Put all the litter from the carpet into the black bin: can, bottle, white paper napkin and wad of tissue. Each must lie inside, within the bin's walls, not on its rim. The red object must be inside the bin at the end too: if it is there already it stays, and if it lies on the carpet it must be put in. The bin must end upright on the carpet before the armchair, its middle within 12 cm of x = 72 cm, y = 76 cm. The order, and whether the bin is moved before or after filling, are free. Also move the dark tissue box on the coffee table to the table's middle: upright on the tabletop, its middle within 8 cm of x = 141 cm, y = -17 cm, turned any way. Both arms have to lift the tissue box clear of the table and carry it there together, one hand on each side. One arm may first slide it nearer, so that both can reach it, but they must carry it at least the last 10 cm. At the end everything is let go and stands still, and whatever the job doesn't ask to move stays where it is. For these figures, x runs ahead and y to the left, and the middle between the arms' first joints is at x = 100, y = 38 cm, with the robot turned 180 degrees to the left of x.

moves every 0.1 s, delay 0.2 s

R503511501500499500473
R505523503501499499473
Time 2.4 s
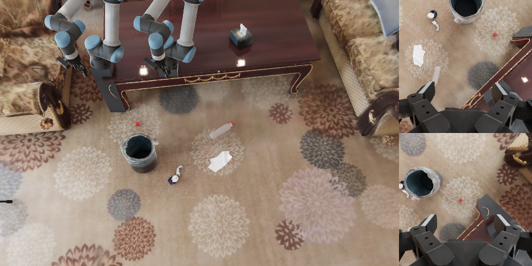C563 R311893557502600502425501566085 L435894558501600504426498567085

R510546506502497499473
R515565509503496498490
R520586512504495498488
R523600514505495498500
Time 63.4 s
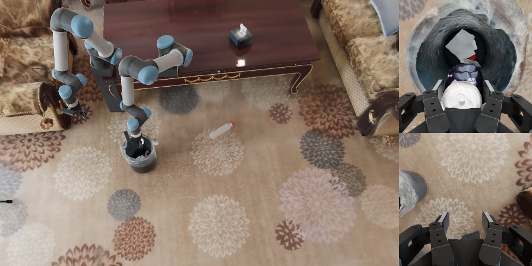C563 R287977530500600500406500535051 L383999504499600499460500592058

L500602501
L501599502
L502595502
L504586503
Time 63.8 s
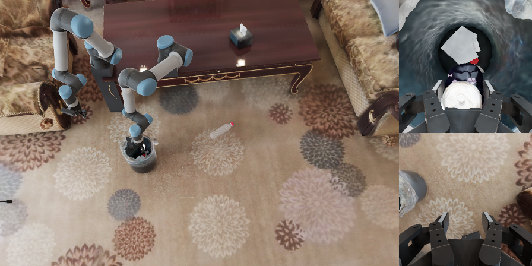C563 R287977530500600500406500535051 L383999504499600499460500592058

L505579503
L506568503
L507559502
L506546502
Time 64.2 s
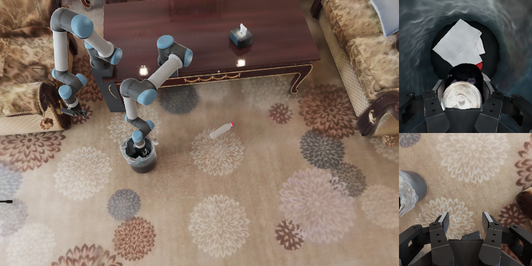C563 R287977530500600500406500535051 L383999504499600499460500592058

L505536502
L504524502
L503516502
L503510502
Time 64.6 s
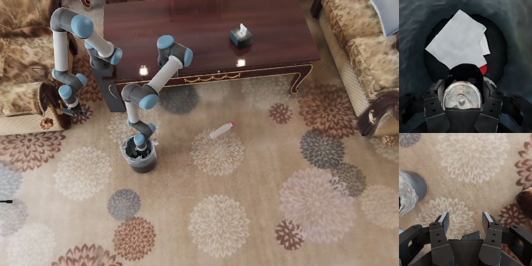C563 R287977530500600500406500535051 L384999504499600499460500592058

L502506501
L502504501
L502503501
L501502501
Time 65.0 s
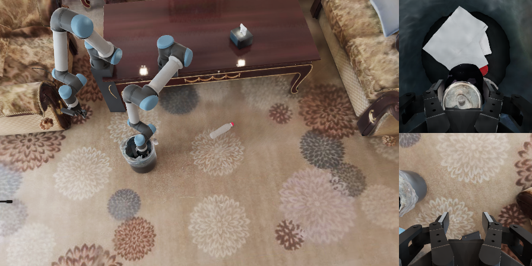C563 R287977530500600500406500535051 L385999504499600499460500592058

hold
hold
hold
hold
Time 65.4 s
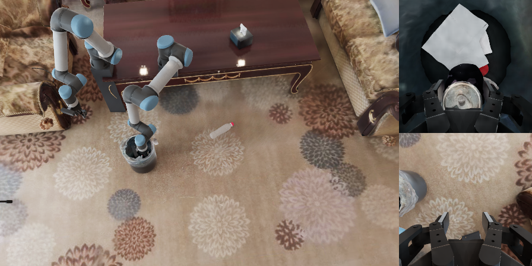C563 R287977530500600500406500535051 L385999504499600500460500592058

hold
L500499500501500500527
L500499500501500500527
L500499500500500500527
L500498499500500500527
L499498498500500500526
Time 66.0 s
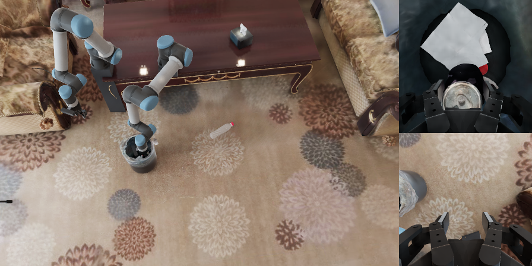C563 R287977530500600500406500535051 L385999505500600500460500592058

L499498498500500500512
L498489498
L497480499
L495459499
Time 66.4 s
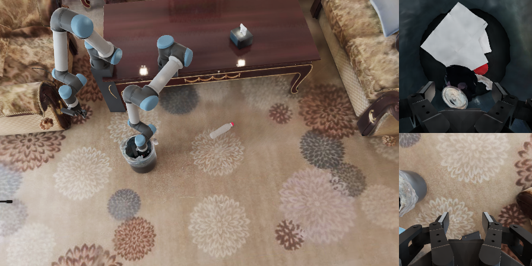C563 R287977530500600500406500535051 L385999505500600501460499592085

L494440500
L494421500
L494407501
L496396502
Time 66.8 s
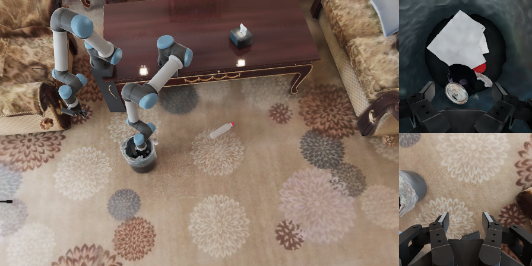C563 R287977530500600500406500535051 L385999504500600500460499592085

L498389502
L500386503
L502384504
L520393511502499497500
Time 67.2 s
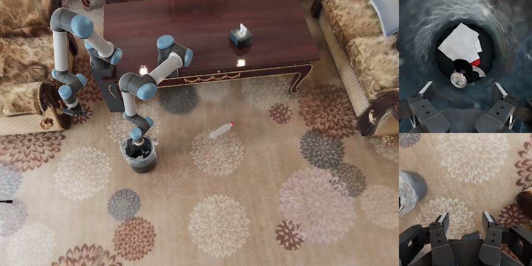C563 R287977530500600500406500535051 L383999504499600500460500592085

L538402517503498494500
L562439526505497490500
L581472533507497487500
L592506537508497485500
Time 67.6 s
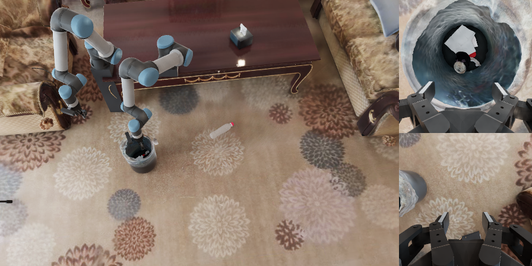C563 R287977530500600500406500535051 L387999505501600501459499591085

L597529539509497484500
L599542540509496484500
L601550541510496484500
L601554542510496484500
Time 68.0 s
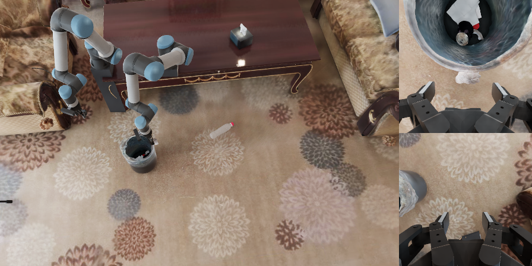C563 R287977530500600500406500535051 L404999511511599506457499590085

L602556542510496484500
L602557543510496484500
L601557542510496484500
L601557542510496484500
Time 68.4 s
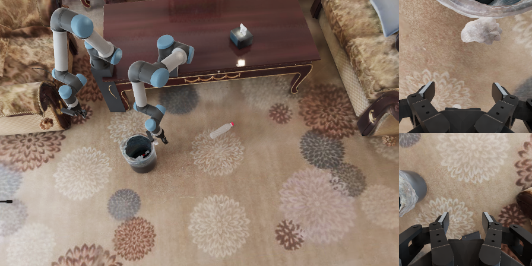C563 R287977530500600500406500535051 L431999521525596515453499588085

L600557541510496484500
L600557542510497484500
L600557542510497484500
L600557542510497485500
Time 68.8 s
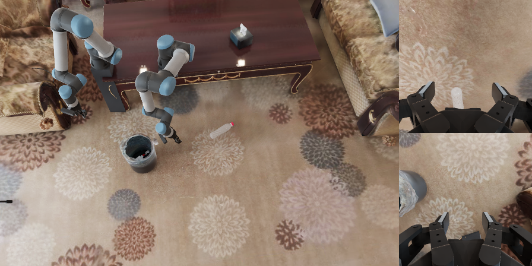C563 R287977530500600500406500535051 L456999529537590523450498587085

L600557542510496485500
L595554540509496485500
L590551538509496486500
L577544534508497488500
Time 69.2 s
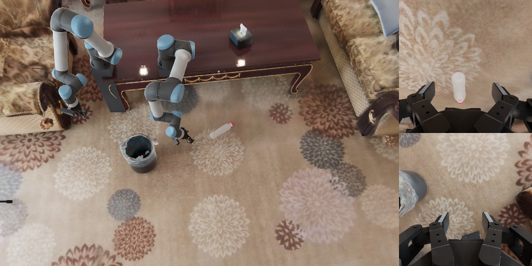C563 R287977530500600500406500535051 L480999538548582531447499585085

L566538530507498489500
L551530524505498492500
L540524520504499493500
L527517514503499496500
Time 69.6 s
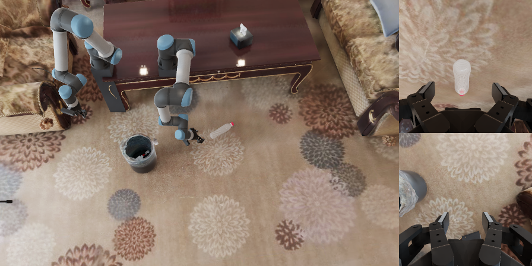C563 R287977530500600500406500535051 L499999545555575537445499583085

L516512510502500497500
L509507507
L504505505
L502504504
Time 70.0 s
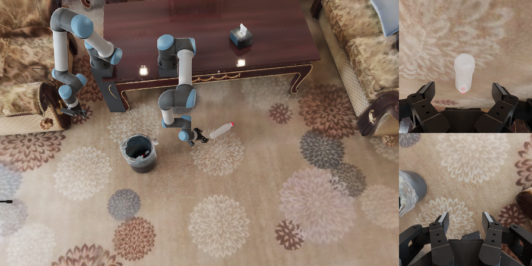C563 R287977530500600500406500535051 L507999548558572539444500583085

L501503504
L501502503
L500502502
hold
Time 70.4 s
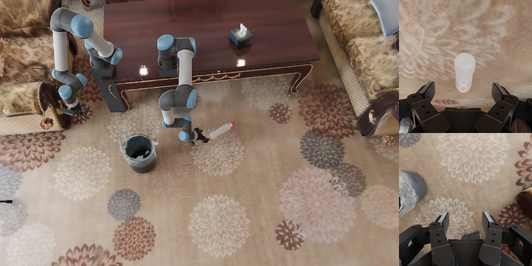C563 R287977530500600500406500535051 L508999548559571539444500583085

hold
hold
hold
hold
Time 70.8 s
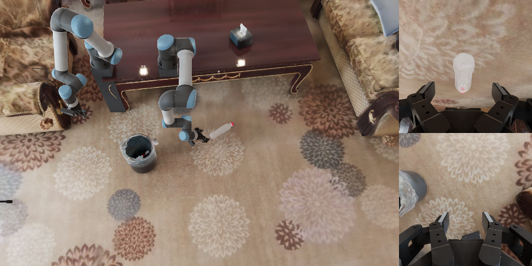C563 R287977530500600500406500535051 L508999549559571539445500583085

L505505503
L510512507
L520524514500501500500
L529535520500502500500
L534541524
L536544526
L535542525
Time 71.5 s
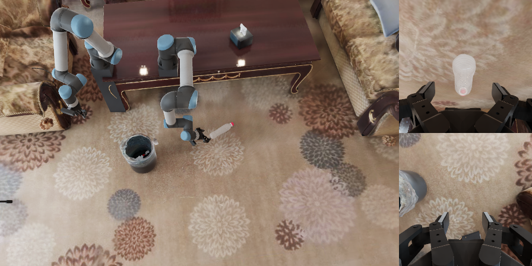C563 R287977530500600500406500535051 L511999551559571539445500583085

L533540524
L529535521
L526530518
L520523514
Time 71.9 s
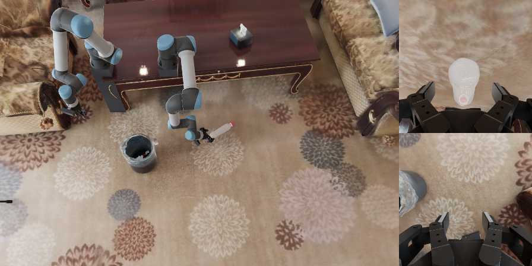C563 R287977530500600500406500535051 L520999557559571538446500584085

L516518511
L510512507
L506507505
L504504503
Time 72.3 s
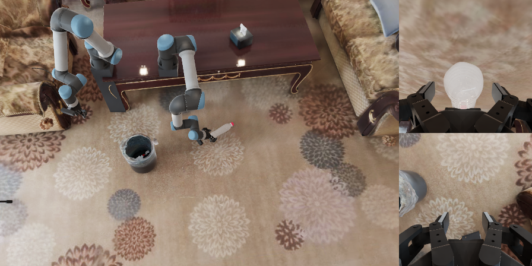C563 R287977530500600500406500535051 L525999560559571538446500584085

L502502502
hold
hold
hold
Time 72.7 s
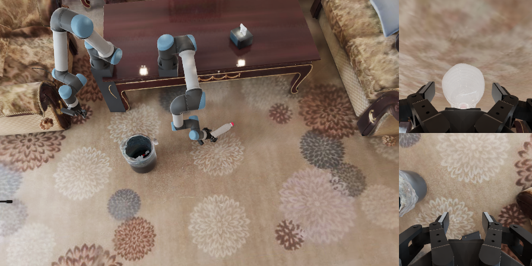C563 R287977530500600500406500535051 L527999561559571538446500584085

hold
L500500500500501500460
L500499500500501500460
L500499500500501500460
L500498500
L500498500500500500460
